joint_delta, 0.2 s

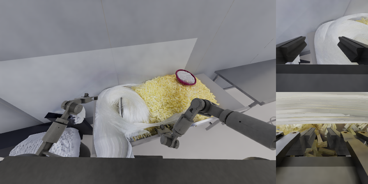R joints 152 -93 -54 79 -165 65 152, 490 -197 51, 63 11 -77, 17 -99 0, 29. L joints 76 95 -96 -91 10 56 -17, 698 467 258, 74 -1 -68, 0 -100 1, 74. Torso joints 177. Base. Camera 109 3 989, 67 1 -74, 1 -100 0

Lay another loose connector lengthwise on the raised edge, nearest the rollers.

R498498497493500496502503 B500500500
